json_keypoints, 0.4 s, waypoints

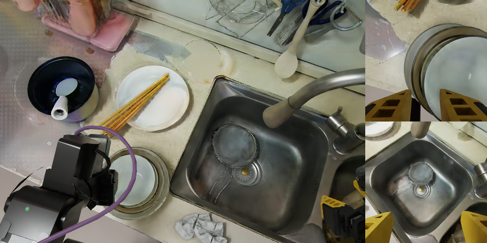R 165 -276 224, 64 32 -70, 45 -89 0, 63. L 181 196 142, 37 -6 -93, -2 -100 6, 25. Camera 69 22 809, 35 1 -94, 6 -100 1
{"right": {"points": [89.1, -315.1, 307.9, 146.7, -238.9, 224.0, 184.3, -313.4, 223.8]}, "left": {"points": [136.1, 203.1, 253.0, 180.2, 173.3, 143.1, 181.1, 218.0, 140.5]}}

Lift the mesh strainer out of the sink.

{"right": {"points": [89.1, -315.0, 308.0, 146.6, -238.8, 224.1, 184.5, -313.6, 224.0]}, "left": {"points": [137.0, 183.0, 276.7, 180.2, 148.9, 167.0, 182.4, 200.3, 164.0]}}
